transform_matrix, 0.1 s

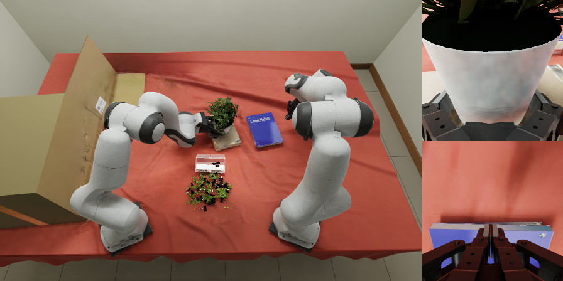R 552 -454 115, -6 25 -97, -98 -22 0, 1. L 529 -72 48, 18 -91 -37, -98 -19 -1, 81. Camera -186 8 1181, 48 -1 -88, -2 -100 1
right matrix: 0.213 -0.975 -0.057 0.552 -0.943 -0.221 0.250 -0.454 -0.256 0.001 -0.967 0.115; gripper: 0.001
left matrix: 0.067 -0.981 0.181 0.529 -0.367 -0.192 -0.910 -0.072 0.928 -0.006 -0.373 0.048; gripper: 0.081

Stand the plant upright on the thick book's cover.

right matrix: 0.213 -0.975 -0.058 0.552 -0.943 -0.221 0.250 -0.454 -0.256 0.001 -0.967 0.115; gripper: 0.000
left matrix: 0.073 -0.981 0.178 0.527 -0.369 -0.192 -0.909 -0.070 0.926 0.001 -0.376 0.049; gripper: 0.085
